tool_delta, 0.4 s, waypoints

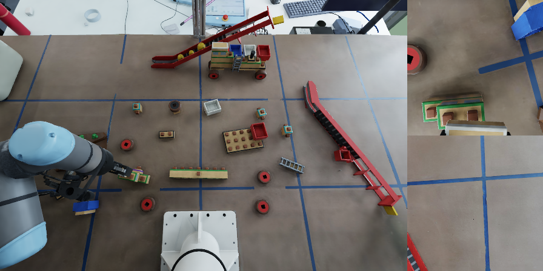R 802 486 271, -10 100 0, 100 10 -1, 88. L -286 598 77, 0 100 -3, -95 0 30, 63. Camera 699, 1 95 32, 100 -1 0

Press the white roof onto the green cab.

L511485502500500483460
